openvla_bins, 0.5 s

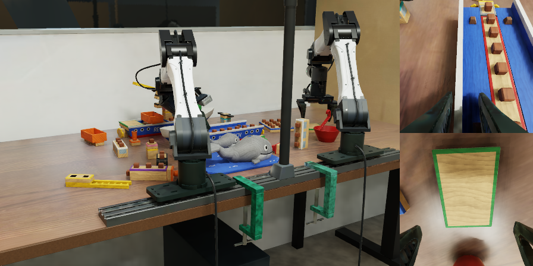R 438 -54 1568, 0 97 24, 100 -1 3, 96. L 16 -22 1463, 69 49 53, 50 20 -84, 29. Camera 379, 0 -97 -24

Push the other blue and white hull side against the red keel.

104 113 138 131 193 134 255 114 117 116 128 129 129 78
